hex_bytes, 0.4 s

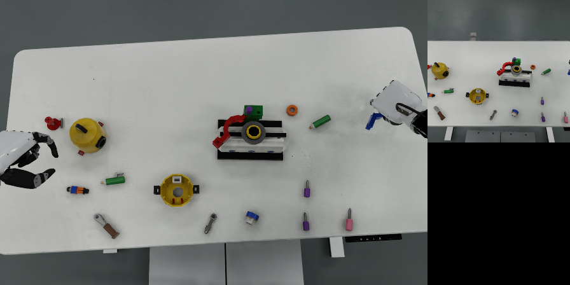R 433 912 362, 0 100 -1, -54 1 84, 10, tips -41 132 185, -46 165 204, -49 122 151, -69 128 142, -89 134 133. L -320 740 190, 65 76 -1, 11 -9 99, 22, tips 37 99 198, 41 158 210, 44 111 155, 65 115 148, 87 119 142. Camera 959, 0 95 30, 100 0 0

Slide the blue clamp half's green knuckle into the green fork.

7FA7FB7FF800800800FFF800800800800800800800800800800800800800800800800800800800800800C1D800800800800800800800800800800800800800800800
